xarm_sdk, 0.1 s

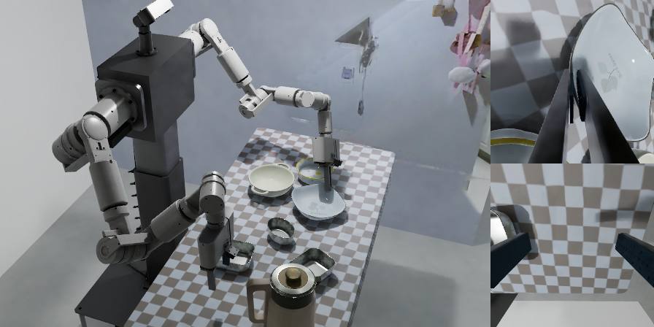R 413 -427 128, 3 0 -100, -1 -100 0, 94. L 590 188 41, 25 -56 -79, -29 -82 50, 4. Camera 872 -1471 1280, -28 78 -56, 94 34 0
right.set_servo_cartesian([413.1, -427.2, 127.8, 180.0, -1.6, -0.3])
right.set_gripper_position(850)
left.set_servo_cartesian([589.5, 187.5, 41.3, 147.7, -21.7, -6.2])
left.set_gripper_position(34)

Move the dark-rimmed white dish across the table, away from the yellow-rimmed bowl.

right.set_servo_cartesian([413.1, -425.2, 127.0, 180.1, -1.6, -0.2])
left.set_servo_cartesian([589.8, 190.3, 41.7, 148.1, -21.4, -6.1])
left.set_gripper_position(0)
